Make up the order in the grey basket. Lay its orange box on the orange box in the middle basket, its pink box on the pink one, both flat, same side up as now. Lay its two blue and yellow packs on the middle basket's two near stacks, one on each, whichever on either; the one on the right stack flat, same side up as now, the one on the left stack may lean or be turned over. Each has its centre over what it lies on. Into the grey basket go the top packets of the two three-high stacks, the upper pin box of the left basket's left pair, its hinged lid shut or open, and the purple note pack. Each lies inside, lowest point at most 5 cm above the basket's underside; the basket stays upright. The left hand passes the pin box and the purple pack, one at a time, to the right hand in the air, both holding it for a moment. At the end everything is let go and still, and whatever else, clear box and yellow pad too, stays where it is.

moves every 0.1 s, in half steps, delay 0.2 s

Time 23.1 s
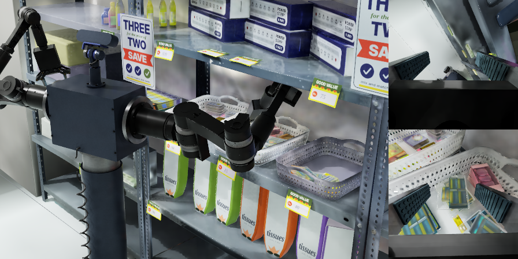C522 R560701764488570570598500517080 L346687847515596525597481514086 E500524

R500520507494500499500
R499518506
R499510503499500498473
R500504500500500500473
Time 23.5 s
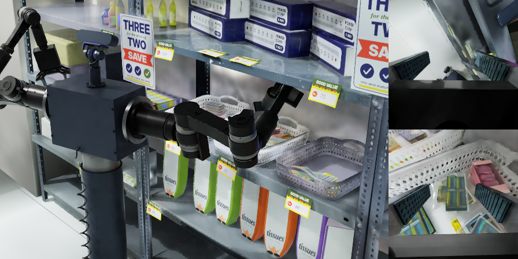C522 R560704765487572568598500518080 L346687847515596525597481514086 E500524

R500500500500498500480
R500502500500498500493
R500502500500500500493
R500502500500500500493
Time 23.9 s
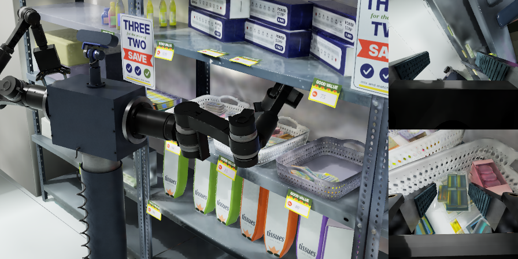C522 R560705766487572568598500518060 L346687847515596525597481514086 E500524

hold
R503482493504500502490
R505462485508502505490
R526452470513510513490
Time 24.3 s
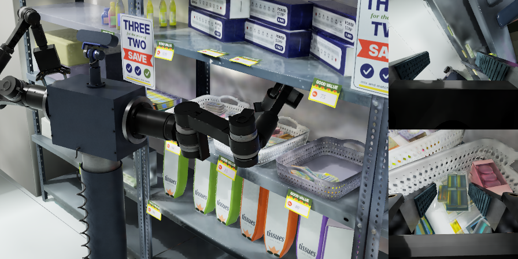C522 R559705766487572568598501518060 L346687847515596525597481514086 E500524

R549448458520516521490
R578450443520518518490
R597452432518516510490
R603460428515516505490
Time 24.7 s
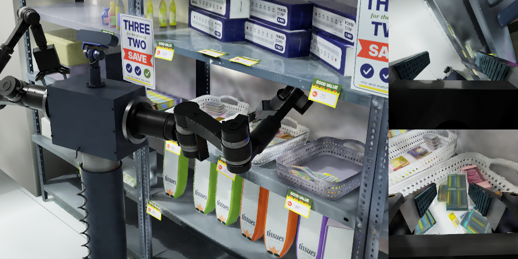C522 R570694757486561578599510510060 L346687847515596525597481514086 E500524

R602466426511514503490
R605478422508514502490
R605488422505516501490
R601500420499516503490
